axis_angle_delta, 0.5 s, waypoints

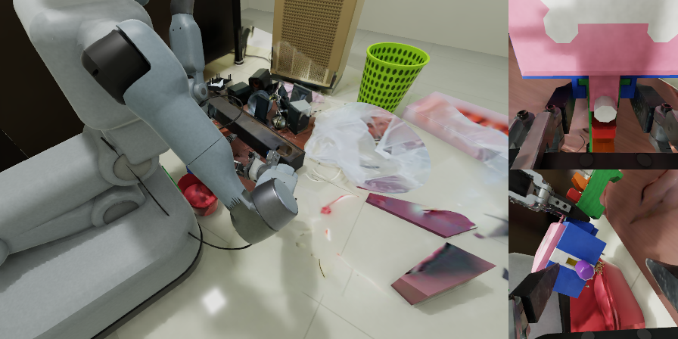R 262 -47 139, -18 88 -45, 56 -28 -78, 87. L 253 74 128, 0 -19 -98, -45 88 -17, 48. Camera -97 -660 893, 43 53 -74, 77 -63 0

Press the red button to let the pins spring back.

right position: -0.8 0.9 1.8; rotation: -0.07 0.98 -0.19 21.1; gripper: 8.8
left position: -3.6 -2.8 1.0; rotation: -0.30 -0.27 -0.91 21.2; gripper: 0.5
